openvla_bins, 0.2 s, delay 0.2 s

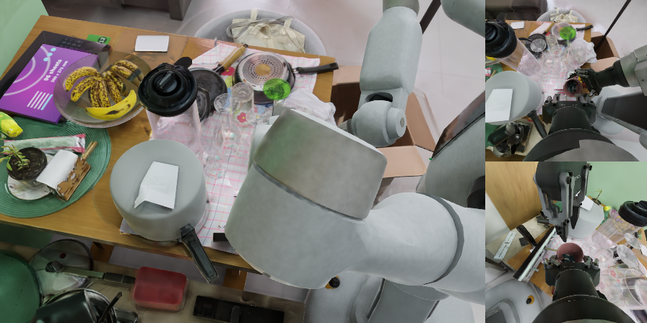R 83 43 1035, -66 40 64, -32 -92 24, 80. L 62 32 952, -1 19 98, 99 12 -1, 50. Camera 1040, 0 -52 -85

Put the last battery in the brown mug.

120 124 131 122 132 144 156 108 131 136 136 125 121 154
